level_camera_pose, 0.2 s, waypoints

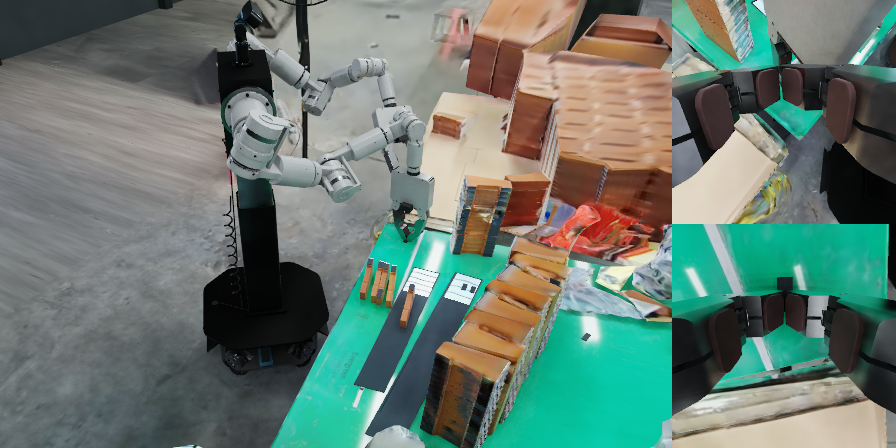R 272 1309 1819, 0 100 0, -79 0 61, 14. L 266 1117 1917, 22 75 -63, -92 -6 -39, 13. Base. Camera 1313, 0 56 83, 100 0 0
R568827705500600500421500561014 L567779729522575437408494461013 B500500500

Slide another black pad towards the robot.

R567827704500600500426500568014 L567779729522575437408494461012
